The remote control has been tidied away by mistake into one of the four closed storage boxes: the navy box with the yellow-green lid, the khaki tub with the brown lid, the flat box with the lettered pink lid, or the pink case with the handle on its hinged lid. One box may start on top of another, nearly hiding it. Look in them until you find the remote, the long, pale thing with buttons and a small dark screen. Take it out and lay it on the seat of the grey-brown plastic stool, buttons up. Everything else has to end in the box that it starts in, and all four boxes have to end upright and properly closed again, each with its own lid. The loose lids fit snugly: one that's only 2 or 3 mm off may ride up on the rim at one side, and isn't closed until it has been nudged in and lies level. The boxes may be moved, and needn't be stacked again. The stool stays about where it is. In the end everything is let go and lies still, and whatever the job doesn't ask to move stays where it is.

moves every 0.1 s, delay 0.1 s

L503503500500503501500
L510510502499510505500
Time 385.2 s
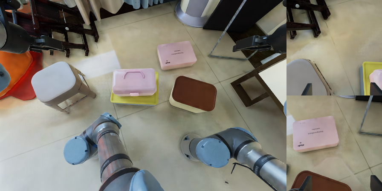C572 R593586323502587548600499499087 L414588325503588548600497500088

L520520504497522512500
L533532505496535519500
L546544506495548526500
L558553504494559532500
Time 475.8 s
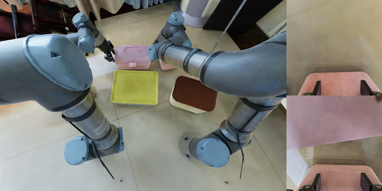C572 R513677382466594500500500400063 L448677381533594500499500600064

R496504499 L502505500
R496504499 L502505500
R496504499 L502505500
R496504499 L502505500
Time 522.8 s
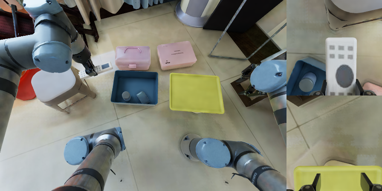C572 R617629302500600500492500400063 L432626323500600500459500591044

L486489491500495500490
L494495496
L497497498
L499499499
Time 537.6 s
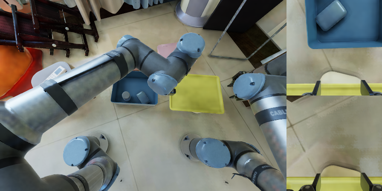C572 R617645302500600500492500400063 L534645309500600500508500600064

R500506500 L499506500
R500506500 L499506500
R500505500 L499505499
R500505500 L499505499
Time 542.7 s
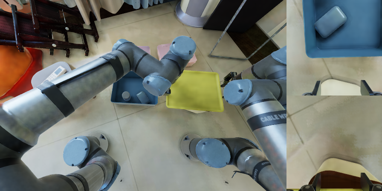C572 R609648303501600500492500400063 L528648310499600500508500600064

R474497505 L478497503
R474498505 L478497503
R473498505 L478497503
R473498505 L478497504
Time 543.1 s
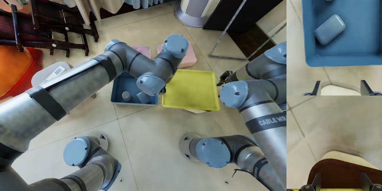C572 R602647304501600500492500400063 L522648311500600500508500600064

R474498505 L478497504
R474498505 L478497504
R474498505 L478497503
R473498505 L478497503
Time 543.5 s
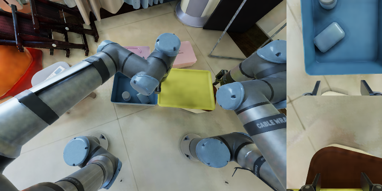C572 R597647305501600500492500400063 L516647312500600500508500600064

R473498505 L478498503
R474498505 L478498503
R474498505 L478498503
R474498505 L478497503
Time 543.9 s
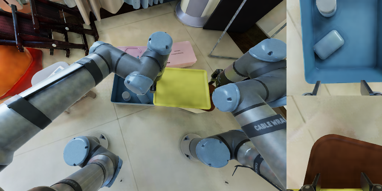C572 R591647306501600500492500400063 L510647313500600500508500600064

R473497505 L478497503
R473497506 L478497503
R473497506 L478498503
R473497506 L478498503
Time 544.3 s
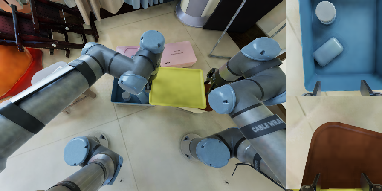C572 R585646307501600500492500400063 L505646314500600500508500600064

R473497506 L478498503
R473497506 L478498503
R473497506 L478497503
R474497506 L478498503
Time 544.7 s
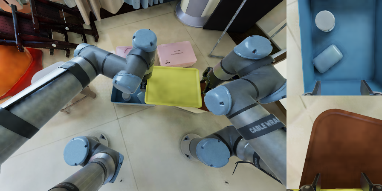C572 R579646308501600500492500400063 L499646315500600500508500600064

R473497506 L478498503
R473497506 L478498503
R473497506 L478498503
R473497506 L477498503
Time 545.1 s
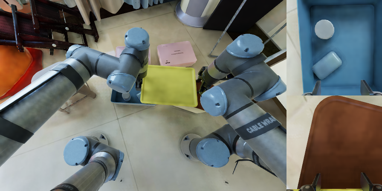C572 R574646310501600500492500400063 L493646316500600500508500600064

R473496506 L478498503
R473496506 L478498503
R473496506 L478498503
R473497506 L478498503
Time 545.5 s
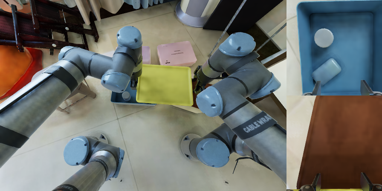C572 R568645311501600500492500400063 L487645317500600500508500600064

R473497506 L477498503
R473497506 L478498503500499500500
R473497506 L478498503
R473497506500499501500 L478498503
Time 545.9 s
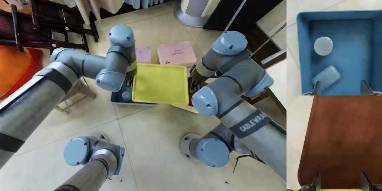C572 R562645312501600500492500400063 L482645318500600500507500600064

R473496506 L477498503
R472496506 L477498504
R473496506 L477498504
R473497506 L477498504
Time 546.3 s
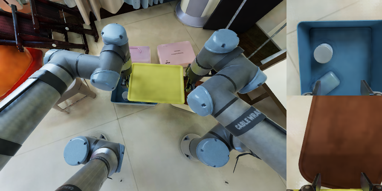C572 R556645313501600499493500400063 L476645319499600500507500600064

R473497506 L477498504
R473497506 L477498503
R472497506 L477498503
R473497506 L478498503
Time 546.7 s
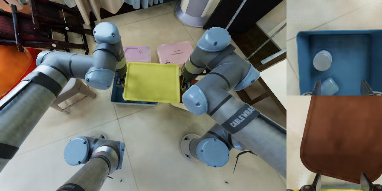C572 R551645314501600499493499400063 L470644320499600500507500600064

R473497506 L478498503
R473496506 L478498503
R472496506 L477498503
R472496506 L477498503
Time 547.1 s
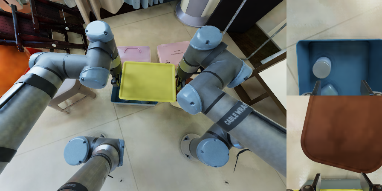C572 R545644315501600499493499400063 L464644321499600500507500600064

R472497506 L477498503
R473497505 L478498503
R475497505 L480498503
R476497505 L482499503
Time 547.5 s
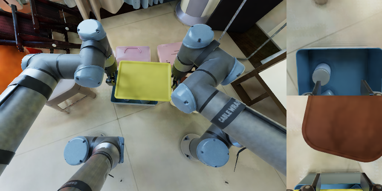C572 R539644316501600499493499400063 L459644321499600500507500600064

R478497504 L483499502
R480497504 L485499502
R481497504 L486499502
R483497504 L488499502
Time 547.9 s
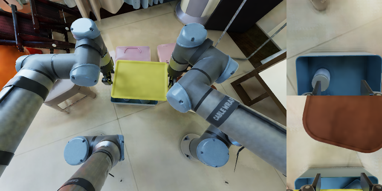C572 R535644317501600499493499400063 L454643322499600500507500600064

R484497503 L489499501
R488497503 L493499501
R488497502 L494499500
R489498502 L494499500
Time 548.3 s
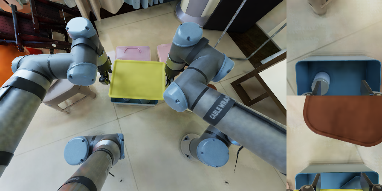C572 R532644318501600499493499400063 L452643323499600500507500600064

R489498502 L494499500
R489498502 L494499501
R490498502 L495499501
R490497502 L495499501
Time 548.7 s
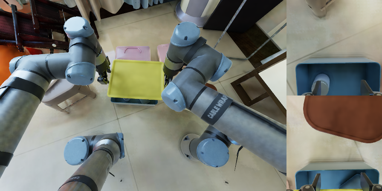C572 R530644318501600499493499400063 L450643323499600500507500600064

R491497502 L496499501
R491497502 L496499500
R492498502 L497499500
R492498502 L497499500
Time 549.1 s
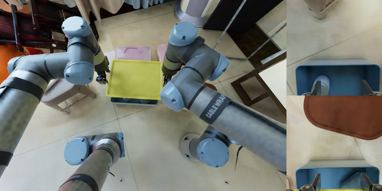C572 R529643318501600499493499400063 L448643323499600500507500600064

R493498502501499501500 L497499500
R493498502 L497499500
R493498502 L497499500
R493498502 L498499500
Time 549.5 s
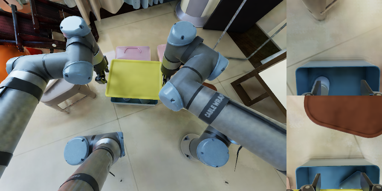C572 R528643318501600500493500400063 L447643323499600500507500600064

R493498502 L498500501
R493498502 L498500501
R493498502 L498499501
R493498501 L498499501
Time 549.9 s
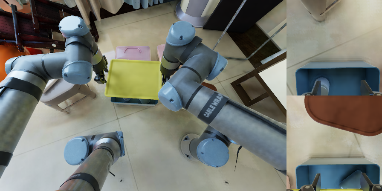C572 R527643318501600500494500400063 L446643324499600500507500600064

R494498501
R495498501
R496498501
R497498501
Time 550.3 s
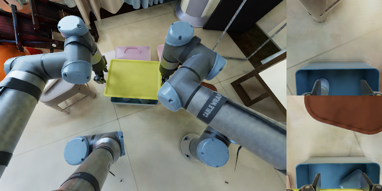C572 R526643318501600500494500400063 L446643324499600500507500600064

R497498501
R497498501
R497498501
R497498501
R497498501
R497498501
R497498501
R497498501
R497498501
R497504501 L501506500
R497510501 L501512500
R497516501 L501518500
R498517501 L502519499
R498519501 L502520499
R498520501 L502521499
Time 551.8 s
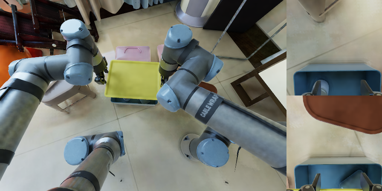C572 R526647319501600500494500400063 L446647324499600500507500600064

R498522501 L502523499
R498523501 L502524499
R498521501 L502523499
R498521501 L502523499
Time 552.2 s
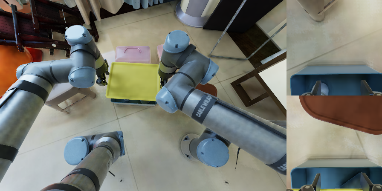C572 R526653319501600500494500400063 L446652324499600500507500600064

R498522501 L502523500
R498522501 L502524500
R498523500 L502524500
R498521500 L502523499
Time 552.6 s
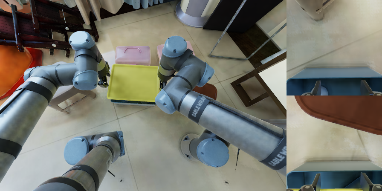C572 R526658319501600500494500400063 L446658324499600500507500600064

R498520500 L502522499
R498519500 L502520499
R498517500 L502518499
R498516500 L502517500
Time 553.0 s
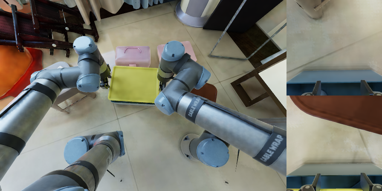C572 R526663319501600500494500400063 L446663324499600500507500600064

R498514501 L502515500
R498513501 L502514500
R498512500 L502513500
R498510500 L502512499
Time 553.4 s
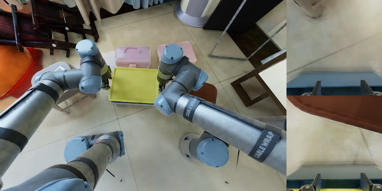C572 R526667319501600500494500400063 L446666324499600500507500600064

R498509500 L502510499
R498508500 L502509499
R498507501 L502508499
R498507501 L502508500
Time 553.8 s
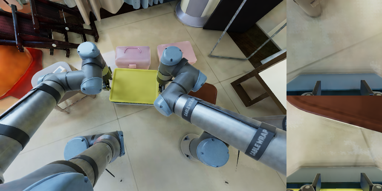C572 R526669319500600500494500400063 L446668324499600500507500600064

R498506501 L502507500
R498505501 L502506500
R498504500 L502505500
R498503500 L502504499
